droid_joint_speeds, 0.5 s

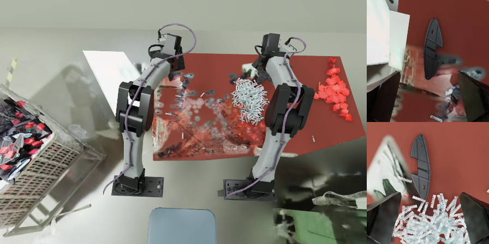R joints -5 130 106 -35 29 38, 526 -341 77, 41 -52 -75, -78 -63 1, 87. L joints -15 128 102 -25 -19 -22, 548 133 84, 66 17 -73, 25 -97 1, 87. Camera -40 32 854, 37 2 -93, 4 -100 -1

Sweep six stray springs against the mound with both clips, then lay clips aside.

[0.00, 0.00, 0.00, 0.00, 0.00, 0.00, 0.00, 0.00, 0.00, 0.01, 0.00, 0.00, 0.00, 0.00]
